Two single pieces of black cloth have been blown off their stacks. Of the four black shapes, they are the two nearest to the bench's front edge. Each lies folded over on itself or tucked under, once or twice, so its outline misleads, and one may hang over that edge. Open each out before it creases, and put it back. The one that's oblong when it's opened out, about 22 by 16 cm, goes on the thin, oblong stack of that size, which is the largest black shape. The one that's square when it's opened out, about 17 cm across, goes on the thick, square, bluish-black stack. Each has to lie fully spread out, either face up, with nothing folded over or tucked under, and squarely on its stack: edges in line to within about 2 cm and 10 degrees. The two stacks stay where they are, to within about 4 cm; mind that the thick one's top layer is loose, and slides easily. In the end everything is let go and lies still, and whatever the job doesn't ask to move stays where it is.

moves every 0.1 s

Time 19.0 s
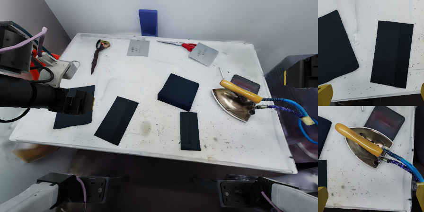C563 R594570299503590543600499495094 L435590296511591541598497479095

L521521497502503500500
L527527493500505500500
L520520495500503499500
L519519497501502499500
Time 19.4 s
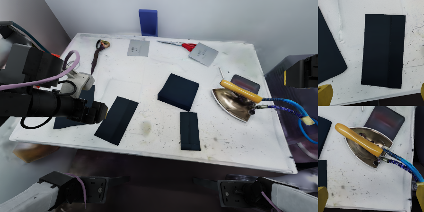C563 R594570299503590543600499495094 L443598293514592538596497472095

L520519497502502499500
L523523495501504500500
L520520495501503500500
L511510500
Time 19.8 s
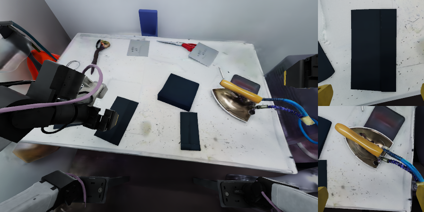C563 R594570299503590543600499495094 L449605291515592536594498467095

L509508500501499500500
L508508500501500500500
L509512498
L508513497499501500500
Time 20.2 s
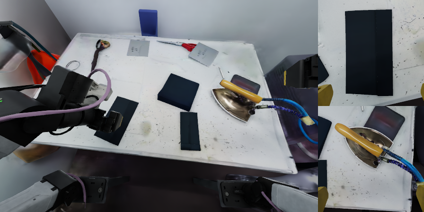C563 R594570299503590543600499495094 L452608291516591537594498465095

L507510498
L506508498
L506508498499500501500
L505509497
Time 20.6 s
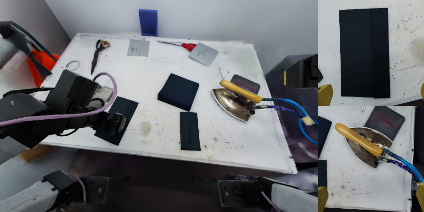C563 R594570299503590543600499495094 L454610290517591537593497464095

L504508498499500501500
L502506498
L500504499
L500503498
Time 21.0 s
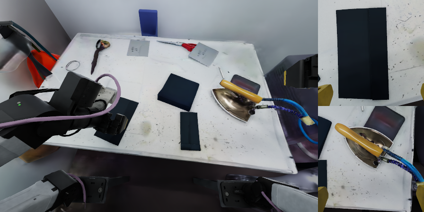C563 R594570299503590543600499495094 L455612290517591537593497464095

L499504498
L499504498
L499503498
L499502498
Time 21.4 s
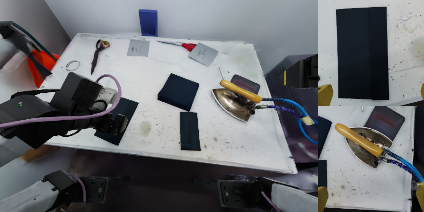C563 R594570299503590543600499495094 L455612290517592537593497464095

L499502498
L499502498
hold
hold
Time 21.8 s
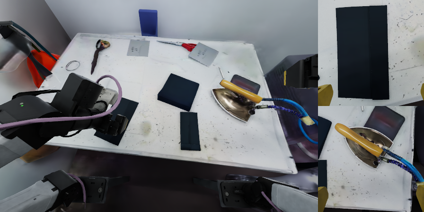C563 R594570299503590543600499495094 L455613290516592536593498464095

hold
L502513507500500500468
L504526514500500500468
L505529516500500500483
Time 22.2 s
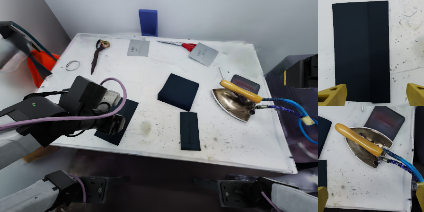C563 R594570299503590543600499495094 L455618291514593534593498464064

L506530519502500499477
L508527521504500497477
L507527521505500497488
L506525518504501497495
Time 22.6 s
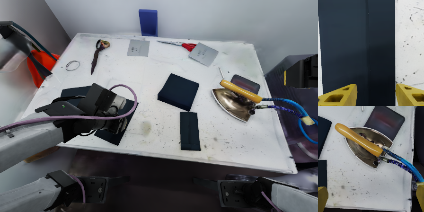C563 R594570299503590543600499495094 L456630293513594532594499465041

L505519516505501497495
L505516514505501497500
L504513511504501497500
L504510510504501497500
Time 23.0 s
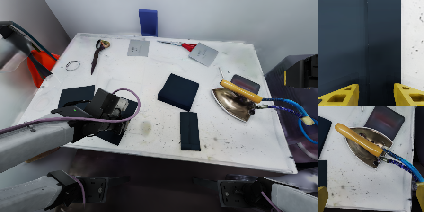C563 R594570299503590543600499495094 L457636295514593533594498465037

L503508509503501498500
L502507508503501498500
L502507506502501498500
L501507505
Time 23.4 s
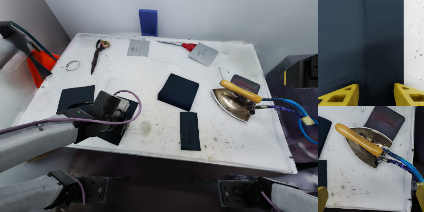C563 R594570299503590543600499495094 L457639296515593535594498465037

L501507505
L501506505
L500505503
L499505501
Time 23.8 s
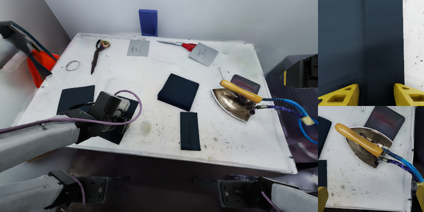C563 R594570299503590543600499495094 L458640297516591537594498465037

L498505500
L497505499
L497505499
L497505498
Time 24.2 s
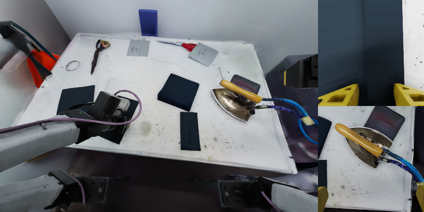C563 R594570299503590543600499495094 L458640298517591537594497465037

L498504498
L497504497
L497504497
L498504497
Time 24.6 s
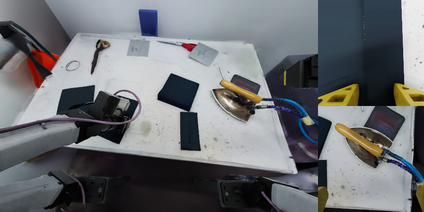C563 R594570299503590543600499495094 L458640298518591537593497464037

L497504497
L497504497
L497504497
L497504497498500502463
L497504497498500502463
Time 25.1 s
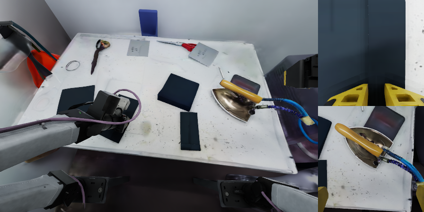C563 R594570299503590543600499495094 L458639299518590539593497465017

L496505495498500502484
L497504493497500502493
L498504494497500502493
L498504494497500502493
L498504494497500501493
L497504494497500501493
L495489495498500502493
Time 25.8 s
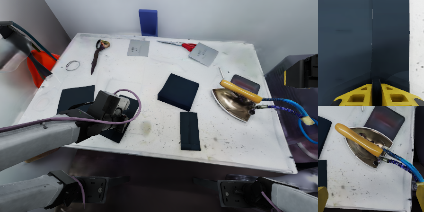C563 R594570299503590543600499495094 L458640299517590539593497465009

L494474495498500504493
L489453498499500506493
L488433507504500506493
L484420521510501506493
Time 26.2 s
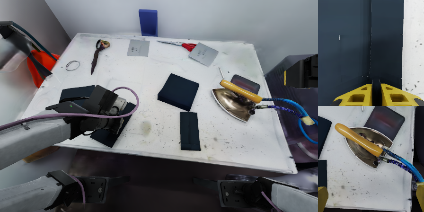C563 R594570299503590543600499495094 L454631295510594531593502464009

L477419524512500507493
L472426521510500508493
L473429518509501507493
L471438519509501505493
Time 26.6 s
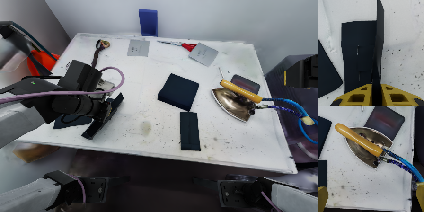C563 R594570299503590543600499495094 L446613299502594533593510465009

L467446520510501503493
L464461524510496501493
L466470528510493500493
L477478532511489499493
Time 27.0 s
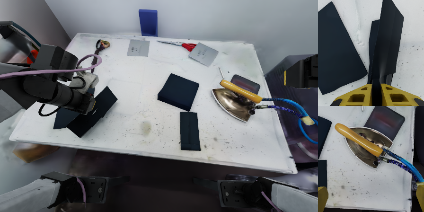C563 R594570299503590543600499495094 L433607302496595531595514472009

L487483536512486499493
L491484539513483499493
L489482543515480499493
L486477546517479499493
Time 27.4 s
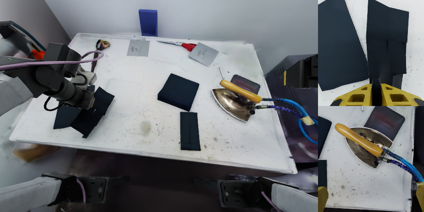C563 R594570299503590543600499495094 L430611305491596526597514482009

L484475544517480499493
L485474541517482499493
L490474535517487499493
L491475533516489499493
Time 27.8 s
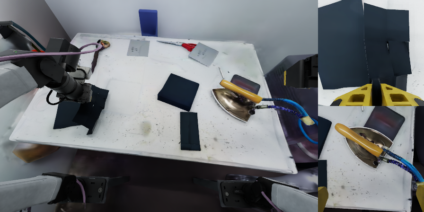C563 R594570299503590543600499495094 L426611311485595526599516498009

L492475532516491499493
L491474533516491499493
L490474532516491500493
L491474532516492500493
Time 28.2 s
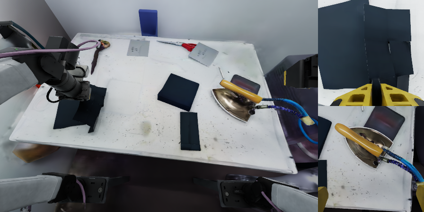C563 R594570299503590543600499495094 L424611313483595525599516503009

L491475532515492500493
L492475530515493500493
L494474528515494500493
L496474526515496500493
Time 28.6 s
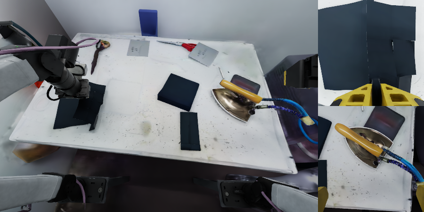C563 R594570299503590543600499495094 L422611314482595525598517508009

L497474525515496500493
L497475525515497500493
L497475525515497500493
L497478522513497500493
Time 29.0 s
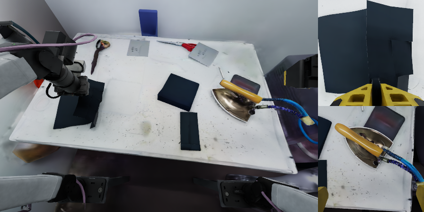C563 R594570299503590543600499495094 L422609318481593530598517510004

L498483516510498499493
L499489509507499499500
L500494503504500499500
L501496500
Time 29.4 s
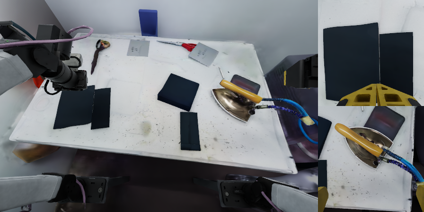C563 R594570299503590543600499495094 L421605321481591537598515513000

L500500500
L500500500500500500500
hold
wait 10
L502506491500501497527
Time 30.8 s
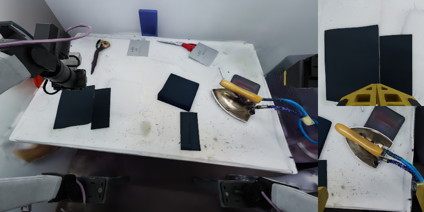C563 R594570299503590543600499495094 L421605322481591538598515514004

L503511481500501494527
L504516473500501492540
L505515473500501490540
L506513479501501490531
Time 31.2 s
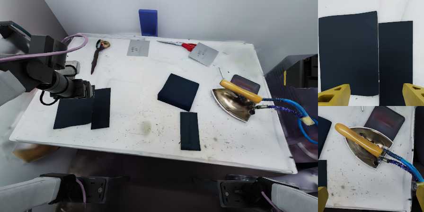C563 R594570299503590543600499495094 L421608314486592538599510514061

L507512484501502491511
L506509490501502493500
L506508492501502494528
L505507492501502495528
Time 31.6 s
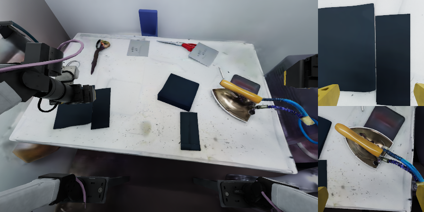C563 R594570299503590543600499495094 L422610310490592539599505514087

L505508490500502495515
L504508490500502495500
L504508491500502495500
L504509490500501495500
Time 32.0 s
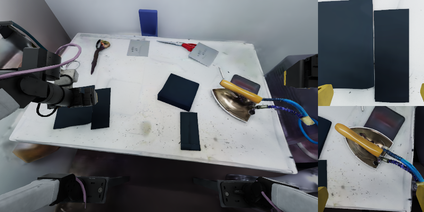C563 R594570299503590543600499495094 L422611308493592539599502514094

L505508492500502495500
L505506494500502496500
L504505497500502497500
L503505498
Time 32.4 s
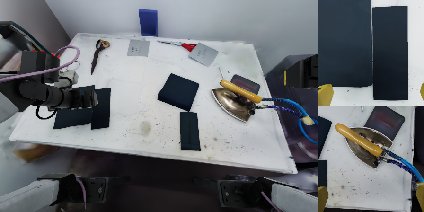C563 R594570299503590543600499495094 L422612306495592539599500514094

L503505497
L503505497
L503504498
L502501499
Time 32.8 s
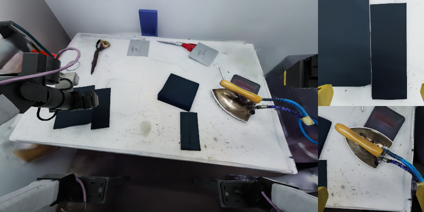C563 R594570299503590543600499495094 L423613306496592539599498513094

hold
hold
hold
hold
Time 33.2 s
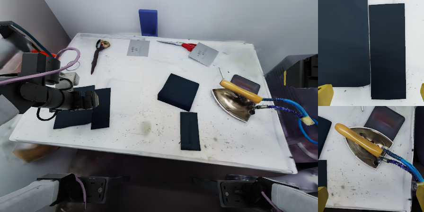C563 R594570299503590543600499495094 L423613306497592539599498512094

hold
L497514507499500500469
L495527514499500500469
L495530516499500500482
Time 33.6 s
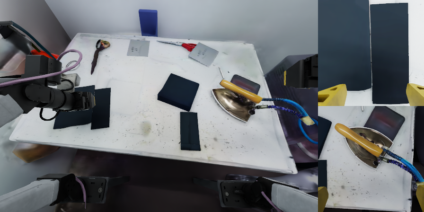C563 R594570299503590543600499495094 L422617307497592538599498513064

L497535517500501500477
L498534518502501500478
L498532518503501500488
L499530515502500500494
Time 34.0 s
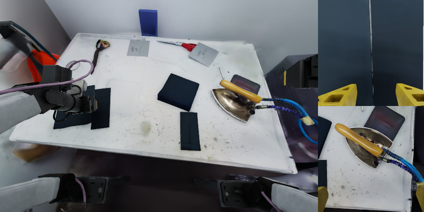C563 R594570299503590543600499495094 L421628309497593536599498512042

L500524513503500500495
L500521511
L500519508
L500516507
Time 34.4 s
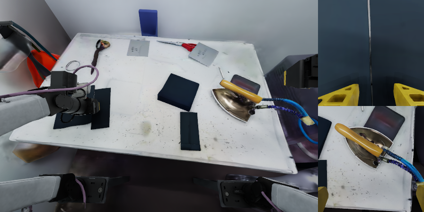C563 R594570299503590543600499495094 L421635312497592538599498512037

L500513506
L500512504
L500512502
L500513501
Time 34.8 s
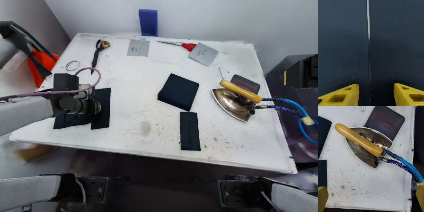C563 R594570299503590543600499495094 L421638313497592540599498512037

L500514501
L500512501
L500509501
L500507500
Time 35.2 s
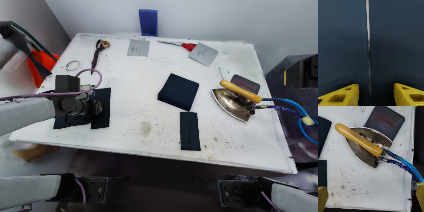C563 R594570299503590543600499495094 L421639313497591541599498512037

L500507498
L500507498
L500507498
L500506498
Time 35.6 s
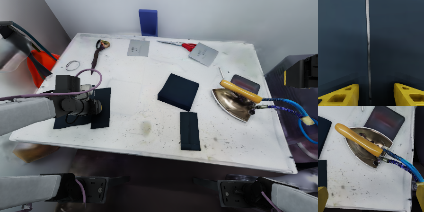C563 R594570299503590543600499495094 L421639314497591541599498512037

L500506497
L500506496497500500500
L500506496497500500500
L500506496497500500500
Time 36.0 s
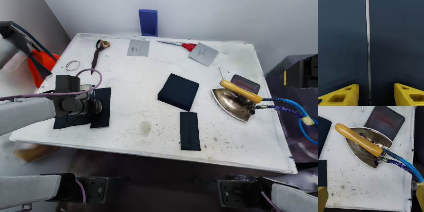C563 R594570299503590543600499495094 L421639314497591541599498512037

L500506496497500500500
L500506496497500500500
L500506496497500500500
L500506496497500500463
L500505496497500500463
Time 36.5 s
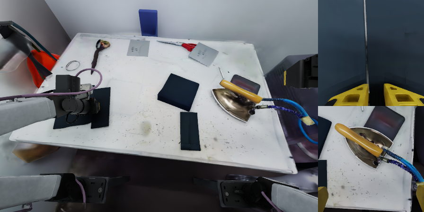C563 R594570299503590543600499495094 L421639315498590542599497512012

L500506494496500500485
L499505493496500500493
L499505493496500500493
L500505493496500500493
L500505493496500501493
L499505493496500501493
L499505493496500501493
L500505493496500500493
L500505493496500500493
L500505493496500500493
L500505493496500501493
L499505493496500501493
L500505493496500500493
L500505493496500500493
L500505493496500500493
L499505493496500501493
L499505493496500501493
L502493494496500502493
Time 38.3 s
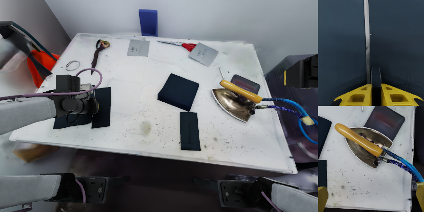C563 R594570299503590543600499495094 L421639315498591542599497512009

L505482494496500504493
L509466494496500506493
L512451498498500508493
L514439504501499509493
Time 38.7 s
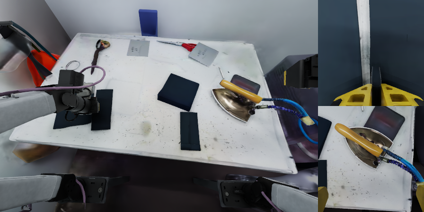C563 R594570299503590543600499495094 L424634313494593535600503509009

L513435506503497509493
L513439502502496508493
L512442497501495508493
L512445497501495507493
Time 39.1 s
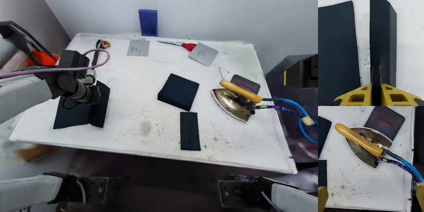C563 R594570299503590543600499495094 L430618316488593535599510508009

L512447497502496507493
L506462496502496505493
L500476495502496504493
L496487495502496503493
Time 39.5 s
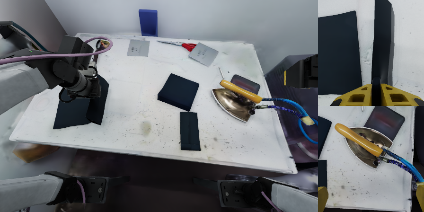C563 R594570299503590543600499495094 L433610315484592534599514508009

L497487498503496502493
L499486502504497501493
L500486503505498501493
L501486504505498500493
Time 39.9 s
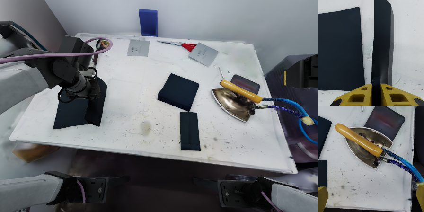C563 R594570299503590543600499495094 L432609314482593533598516510009

L501489503504499500493
L500491502504499500493
L500493501
L500496501
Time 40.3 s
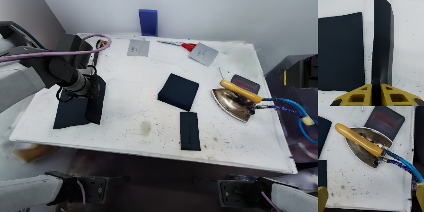C563 R594570299503590543600499495094 L432607315481591537598516512009

hold
hold
hold
L488502504
L476503508
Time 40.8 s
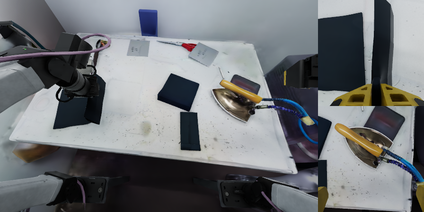C563 R594570299503590543600499495094 L431606315480591537598516512009

L464506511500500499493
L459510513500500499493
L465513512
L468518509498504499493
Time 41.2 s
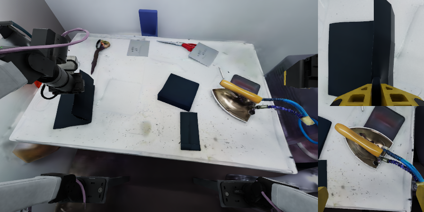C563 R594570299503590543600499495094 L417606318478590538597516518009

L467525506497505498493
L471526504497505498493
L471530502497506498493
L472532501499506497493
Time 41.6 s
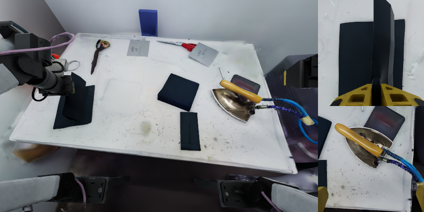C563 R594570299503590543600499495094 L406610319478591536597516518009

L478530500499506497493
L477532499499505496493
L477533500500506495493
L482530500500506495493
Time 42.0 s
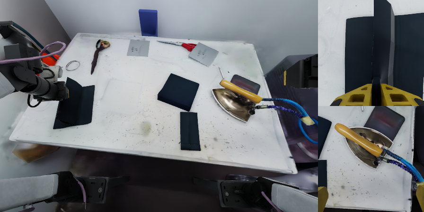C563 R594570299503590543600499495094 L397617317480591535597514518009

L479532499500505494493
L479531500501506493493
L476534499502506492493
L475535497502505491493
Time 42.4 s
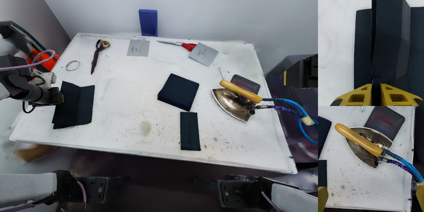C563 R594570299503590543600499495094 L387625315484592535598510519009

L488527500502506493493
L492524502502507493493
L493523502502506493493
L494523501502506493493
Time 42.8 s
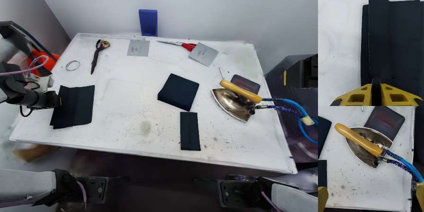C563 R594570299503590543600499495094 L382630315489592536598505518009

L492522498501504494493
L495518500502504494493
L497518500502504494493
L497517499501504495493
